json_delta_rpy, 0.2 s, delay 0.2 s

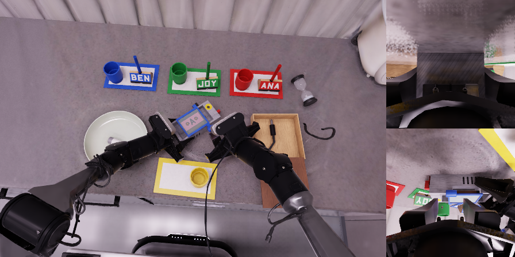R 394 -93 98, 56 43 -71, -61 80 0, 42. L 420 16 25, 53 -69 -49, 79 61 0, 70. Camera 152 -26 762, 35 1 -94, 5 -100 1

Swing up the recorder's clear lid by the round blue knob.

{"right": {"position": {"x": 6.6, "y": 4.2, "z": -7.8}, "grip": 0.50}, "left": {"grip": 0.34}}
